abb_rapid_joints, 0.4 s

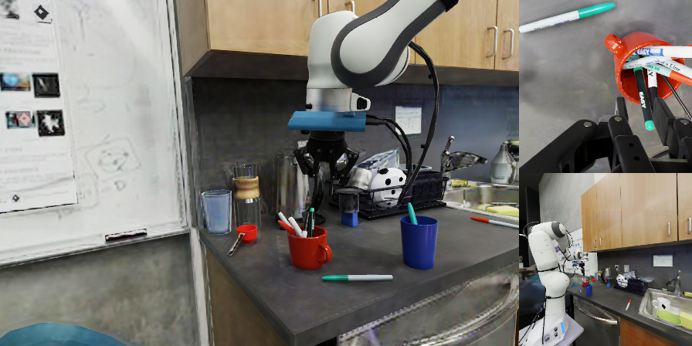R joints 0 -13 34 -136 1 133 75, 426 266 186, 18 -2 -98, 68 72 11, 29. Camera -104 641 313, 91 -39 -13, -40 -92 -6
MoveAbsJ [-0.1,-13.4,33.9,-136.4,0.8,132.7,74.8], vmax, fine, tool0;
g_MoveTo 28.6;

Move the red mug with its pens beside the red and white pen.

MoveAbsJ [-1.3,-6.8,33.6,-141.2,-3.3,143.5,70.0], vmax, fine, tool0;
g_MoveTo 28.3;
